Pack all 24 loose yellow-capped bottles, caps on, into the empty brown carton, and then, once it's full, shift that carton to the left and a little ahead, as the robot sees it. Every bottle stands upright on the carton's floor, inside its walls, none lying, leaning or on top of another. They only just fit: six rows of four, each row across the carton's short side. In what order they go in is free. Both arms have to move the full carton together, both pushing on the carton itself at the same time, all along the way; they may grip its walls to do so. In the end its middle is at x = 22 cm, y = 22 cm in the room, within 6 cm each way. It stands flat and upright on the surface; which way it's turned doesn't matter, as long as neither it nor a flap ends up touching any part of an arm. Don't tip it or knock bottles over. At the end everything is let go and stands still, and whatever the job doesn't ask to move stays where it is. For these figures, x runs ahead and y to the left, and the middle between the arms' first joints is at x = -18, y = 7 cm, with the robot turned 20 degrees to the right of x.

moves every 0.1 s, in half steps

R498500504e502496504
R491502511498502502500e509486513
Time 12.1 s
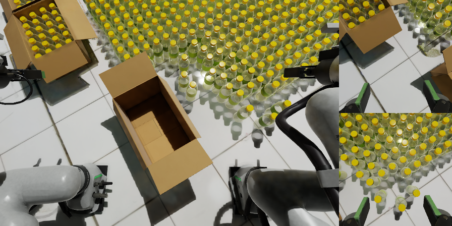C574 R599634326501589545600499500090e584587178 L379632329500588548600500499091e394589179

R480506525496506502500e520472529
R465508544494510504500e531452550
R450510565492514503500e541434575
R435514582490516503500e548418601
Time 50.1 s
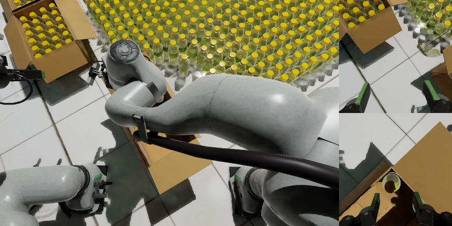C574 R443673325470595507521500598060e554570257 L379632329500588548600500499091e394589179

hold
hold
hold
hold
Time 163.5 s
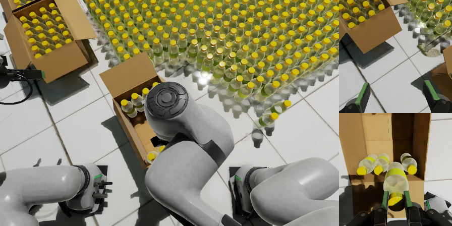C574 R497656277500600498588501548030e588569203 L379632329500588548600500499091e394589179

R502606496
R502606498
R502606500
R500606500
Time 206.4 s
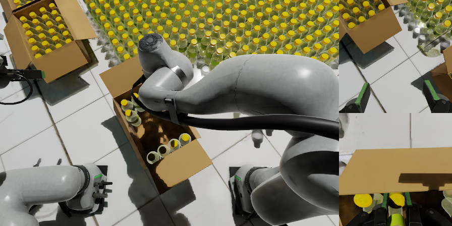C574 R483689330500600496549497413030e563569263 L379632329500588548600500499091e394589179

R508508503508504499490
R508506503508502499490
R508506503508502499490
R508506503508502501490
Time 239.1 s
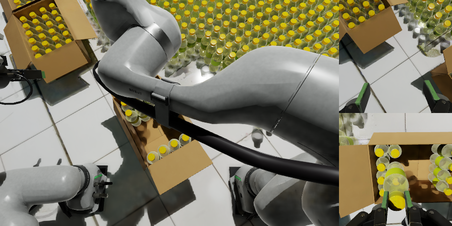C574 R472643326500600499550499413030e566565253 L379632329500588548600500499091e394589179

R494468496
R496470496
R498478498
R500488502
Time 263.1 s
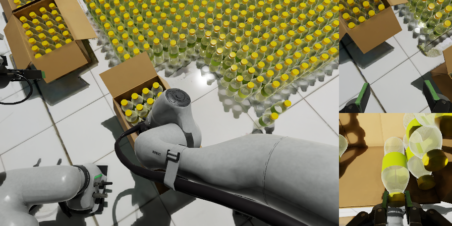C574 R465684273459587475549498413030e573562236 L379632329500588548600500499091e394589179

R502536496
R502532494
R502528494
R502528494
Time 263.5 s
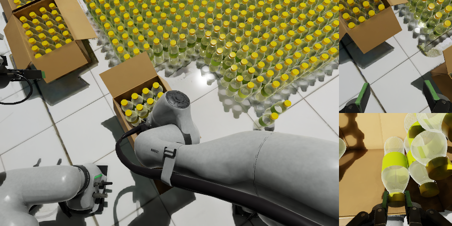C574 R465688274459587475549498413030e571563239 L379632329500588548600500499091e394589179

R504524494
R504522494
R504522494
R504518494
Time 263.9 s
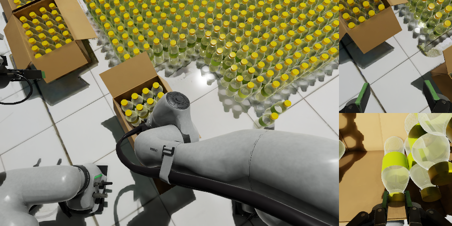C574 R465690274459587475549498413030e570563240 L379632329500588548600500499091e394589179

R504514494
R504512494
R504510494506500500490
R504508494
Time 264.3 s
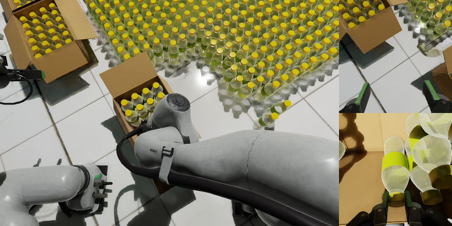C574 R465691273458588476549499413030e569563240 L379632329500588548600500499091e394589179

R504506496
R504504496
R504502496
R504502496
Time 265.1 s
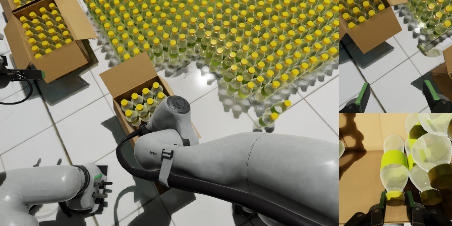C574 R464691272458587476549500413037e569563240 L379632329500588548600500499091e394589179

R508504503
R508504504
R508502504
R506502504
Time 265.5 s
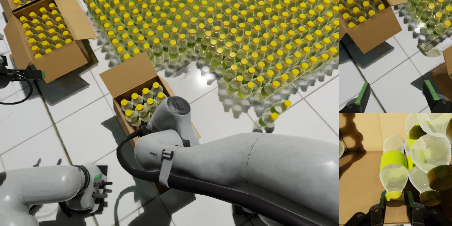C574 R465691272458588477549500413037e569563240 L379632329500588548600500499091e394589179

R506500504
R504500504
R504500504
R504480504
R506462504
R510430505
R514404503
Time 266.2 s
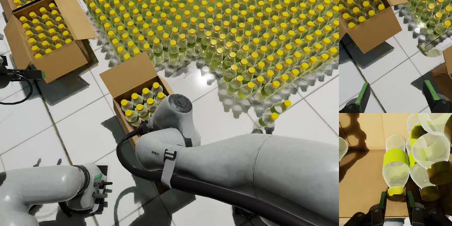C574 R465687274457587477549501413037e572562237 L379632329500588548600500499091e394589179

R531406514498506494500
R547418523499514490500
R566448536499518486500
R581474543497520484500
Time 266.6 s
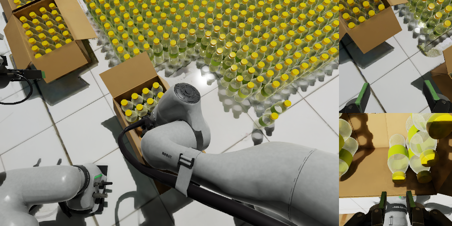C574 R470676278457588480544501410037e579562229 L379632329500588548600500499091e394589179

R591492548497520482522
R593498550497522484522
R591498550497522484520
R589496548497522484511
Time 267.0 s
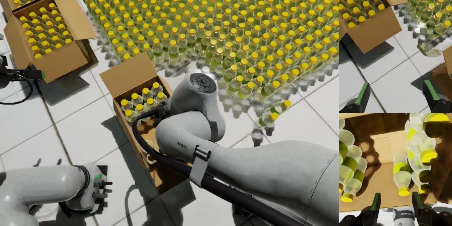C574 R483676287461590484535499406059e583562224 L379632329500588548600500499091e394589179

R589496548497522484500
R589494548497522484500
R589494550497522484500
R587494550497522484500
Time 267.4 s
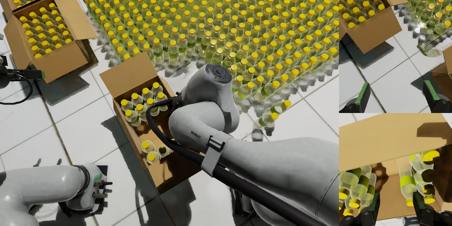C574 R495676296464592487526497403060e585563221 L379632329500588548600500499091e394589179

R587496550497522484500
R587496550497522484500
R587496550497522484500
R587496550497522484500
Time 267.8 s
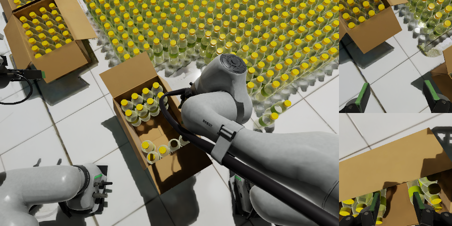C574 R507676304468594491516496401060e585563219 L379632329500588548600500499091e394589179

R587496550497522484500
R587496550497522484500
R587494550497522484500
R585494551497522484500
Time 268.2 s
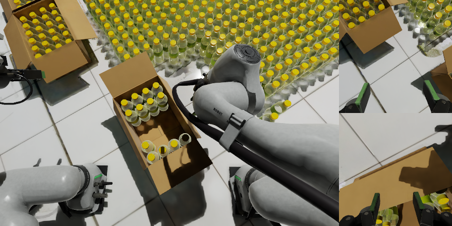C574 R520677313473596494506495400060e584563219 L379632329500588548600500499091e394589179

R585494551497522484500
R583494553497522486500
R583492555497522486500
R581492557495522486500
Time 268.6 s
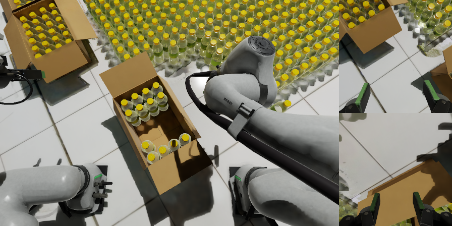C574 R532677320477597497496496400060e582563219 L379632329500588548600500499091e394589179

R578492559495522486500
R578494561495522486500
R578498563493522486500
R578500565493522486500
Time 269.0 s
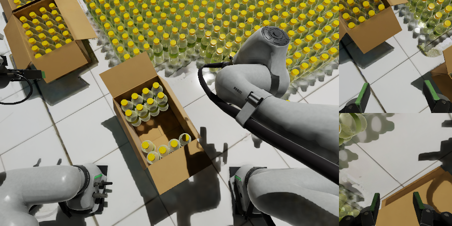C574 R544676328482598500485498401060e581563222 L379632329500588548600500499091e394589179

R578500567493522486500
R578502567493522486500
R578504567493522486500
R578506567493522486500
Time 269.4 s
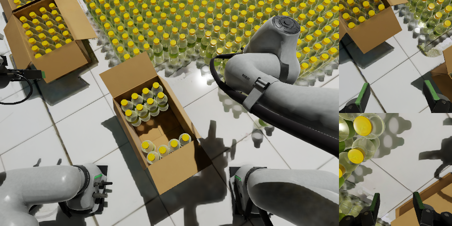C574 R556676336488599501476498403060e580562228 L379632329500588548600500499091e394589179

R576510567493522486500
R568512562495520488500
R555512556495516490500
R545514549497516490500
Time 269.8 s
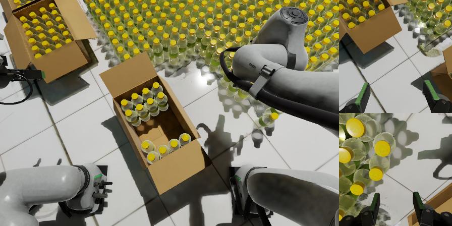C574 R566677342492600501468498405060e580562234 L379632329500588548600500499091e394589179

R537514546497514490500
R533514542497514490500
R528512540499512492500
R522510533499510492500
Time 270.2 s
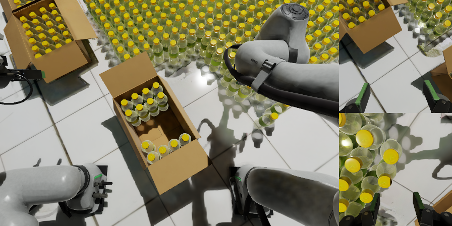C574 R570679346495600500463498407060e580561238 L379632329500588548600500499091e394589179

R518512531500508494500
R518512529500508494500
R518514529501508492500
R520516529501508492500
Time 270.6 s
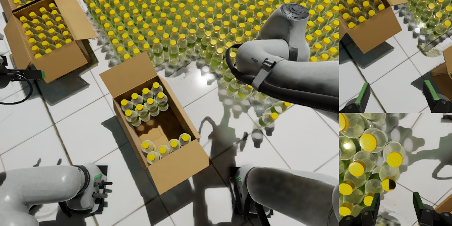C574 R572680347496600500461499408060e581561240 L379632329500588548600500499091e394589179

R518516529501508492500
R512512527500508494500
R508508525500506496500
R507506522
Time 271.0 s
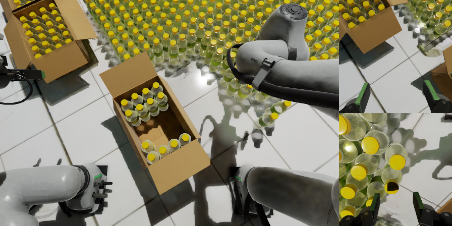C574 R573681348497600500459499409060e581562242 L379632329500588548600500499091e394589179

R507504522
R507504520
R505504518
R503504512
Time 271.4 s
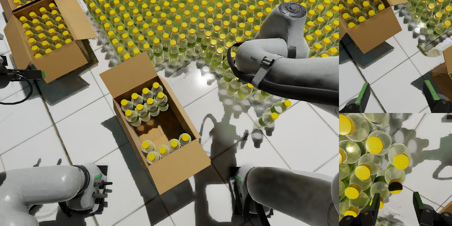C574 R574681350499600500458500409060e581562243 L379632329500588548600500499091e394589179

R501504508
hold
hold
hold
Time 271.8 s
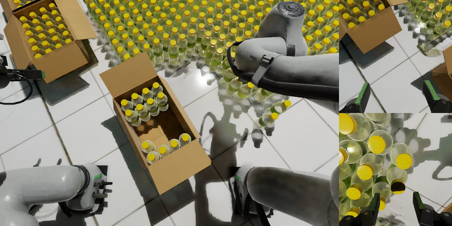C574 R574682351499600500458500409060e581562245 L379632329500588548600500499091e394589179

R500496496
R500496496
R500498496
R500498496
R500498496
R500498496
R500498496
R500498496
R500498496
R500498496
R500500496
R500500494
R500502494
R500500496
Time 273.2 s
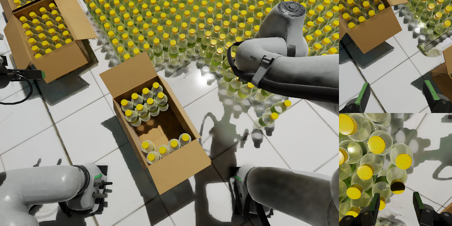C574 R574682351499600500458500409060e581562244 L379632329500588548600500499091e394589179

hold
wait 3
R498516500
R498530500
R498540502
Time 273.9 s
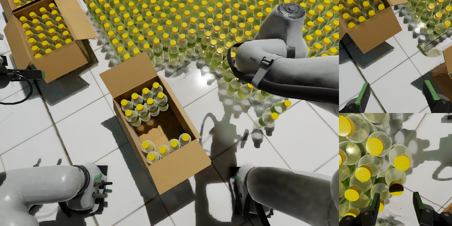C574 R574683350499600500458500409060e581562244 L379632329500588548600500499091e394589179

R496546506
R495544510
R495542512
R495538512
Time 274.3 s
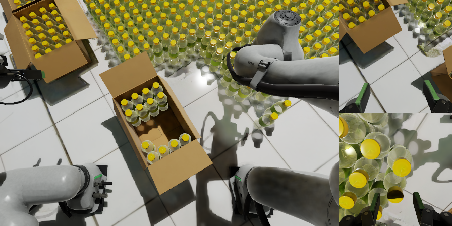C574 R574688349499600500458500409060e581562247 L379632329500588548600500499091e394589179

R495536512
R495532510
R495530510
R495524510
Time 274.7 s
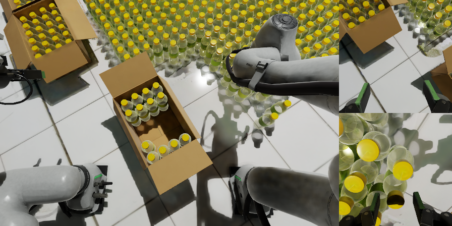C574 R574691349499600500458500409060e582562249 L379632329500588548600500499091e394589179

R495518510
R495514510500500500460
R495512510500500500460
R496510508500500500460
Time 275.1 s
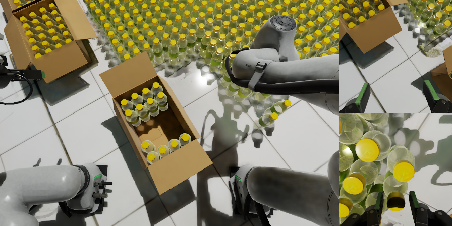C574 R574692349499600500458500409043e582562250 L379632329500588548600500499091e394589179

R496508508500500500460
R498502506500502500461
R498500504498502500470
R498500504498500500470
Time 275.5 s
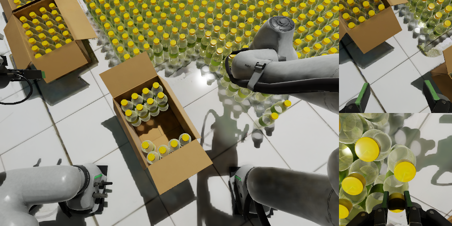C574 R574693350499600500458500409030e582563251 L379632329500588548600500499091e394589179

R498500504498500500470
hold
hold
hold
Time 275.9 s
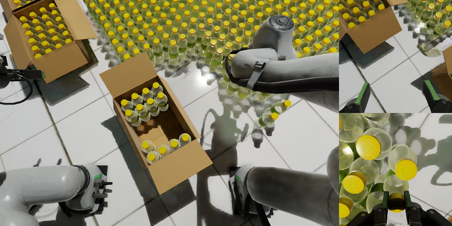C574 R574693350499600500458500409030e582563251 L379632329500588548600500499091e394589179

hold
R494482496
R491466491
R473440480500492500490
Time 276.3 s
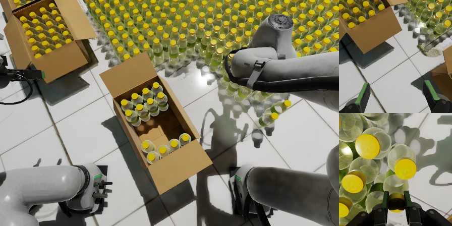C574 R573692350499600499458499409030e582563251 L379632329500588548600500499091e394589179

R458414469502482500490
R433386448504474500490
R418366429504468500490
R436390436504476502490
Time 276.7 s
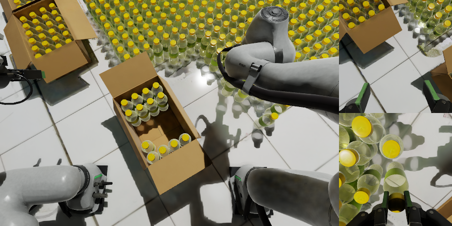C574 R564681346501600498467498406030e580562242 L379632329500588548600500499091e394589179

R432390430506474504490
R431392423504472504490
R419386411504468506490
R410378404504464506490
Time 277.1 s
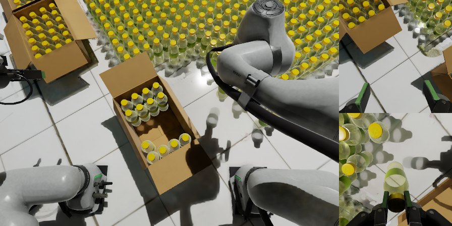C574 R553668337502600498479498402030e579562229 L379632329500588548600500499091e394589179

R406370402504464506490
R434400428504472506490
R436400428504472506490
R433400426504470506490
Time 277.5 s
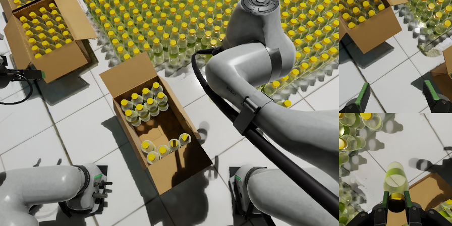C574 R542655327502600499492499400030e580564217 L379632329500588548600500499091e394589179

R417388417502466506490
R404380410501464508490
R398378405501462508490
R407402412501462508490
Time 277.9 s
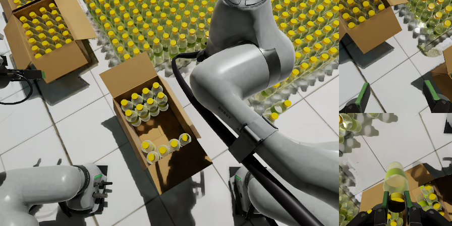C574 R528640315502600499507499400030e582566210 L379632329500588548600500499091e394589179

R417426421502462506490
R424458427500462506490
R426482429500462506490
R428496433497464508490
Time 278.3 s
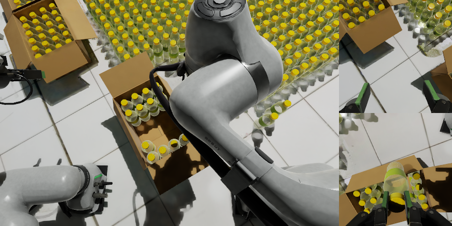C574 R516635306503600500523500403030e584567208 L379632329500588548600500499091e394589179

R436502438497466508490
R447502451499472508490
R454504459499474508490
R462504468499474508490
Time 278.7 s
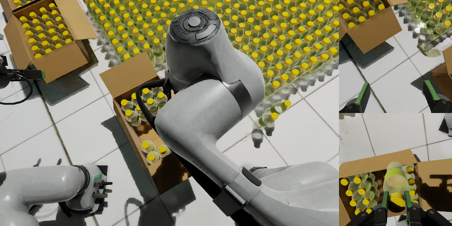C574 R509637298503600500534498406030e584567207 L379632329500588548600500499091e394589179

R466504474499476508490
R467504480499478510490
R473502486501484510490
R477502489501486510490
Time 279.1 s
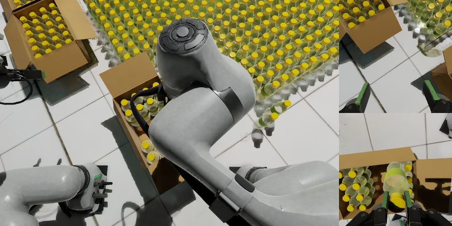C574 R506639296503600499541498409030e584567208 L379632329500588548600500499091e394589179

R481504489501486510490
R481506487501484510490
R481508487501484510490
R483506487501486508490
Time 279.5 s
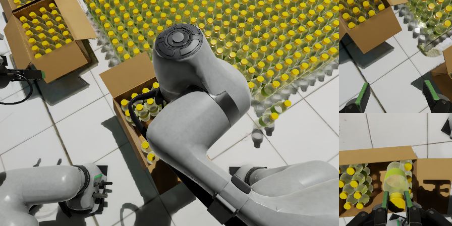C574 R504640295503600499545498411030e584566209 L379632329500588548600500499091e394589179

R485502489501490508490
R488500493501492508490
R490496495501492510490
R492496496501492510490
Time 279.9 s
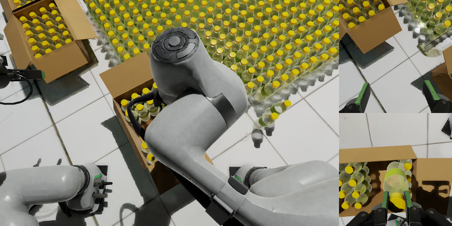C574 R503641294504600499546497411030e584566209 L379632329500588548600500499091e394589179

R492494496501494510490
R492494496501494510490
R496494496501496508490
R502494496502496506490
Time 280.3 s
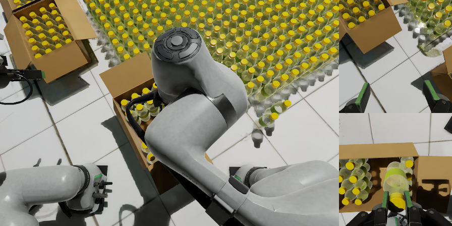C574 R502641294501600499548499412030e584567209 L379632329500588548600500499091e394589179

R506494496
R506496496
R504498498
hold
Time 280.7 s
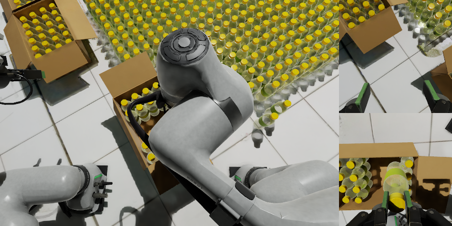C574 R503640293499600500549500413030e586567207 L379632329500588548600500499091e394589179

hold
hold
hold
hold
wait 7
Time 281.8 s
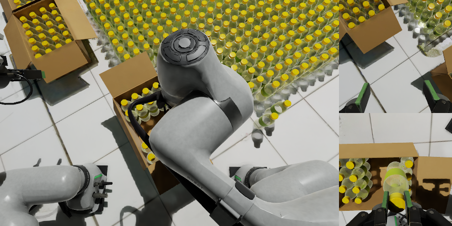C574 R503640293499600500549500413030e586567207 L379632329500588548600500499091e394589179

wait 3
R498496500
R500510502
R502524502
R502546502
R504566500
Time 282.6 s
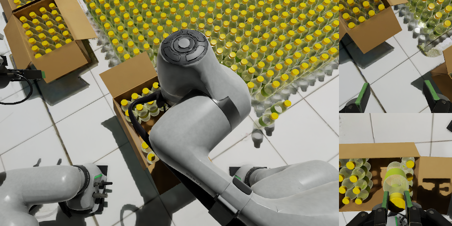C574 R502643294499600499549500413030e585567208 L379632329500588548600500499091e394589179

R508586499
R510600499
R512606499
R514608499
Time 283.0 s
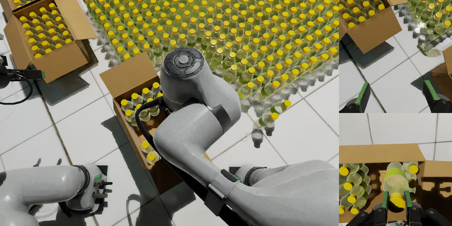C574 R503656295499600499548500412030e584566210 L379632329500588548600500499091e394589179

R512606497
R510606495
R508606495
R508604495
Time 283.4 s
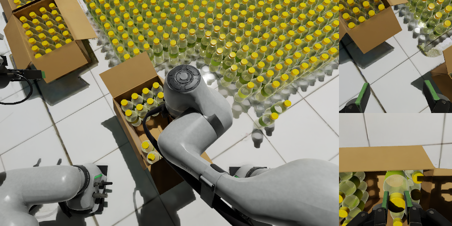C574 R503671295499600499548500413030e582565214 L379632329500588548600500499091e394589179

R508576495
R508568497
R508560499
R508554499
